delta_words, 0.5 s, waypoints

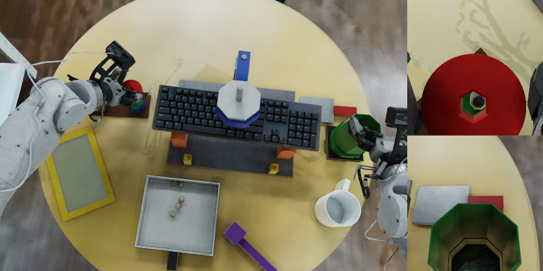R 398 695 269, 8 37 93, 100 0 -8, 114. L -191 811 413, 49 70 53, 73 0 -68, 72. Camera 918, 0 95 31, 100 0 0

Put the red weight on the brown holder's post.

R tipaway 0 open 1 L right 2 down 7 near 5 tipaway 0 close 41
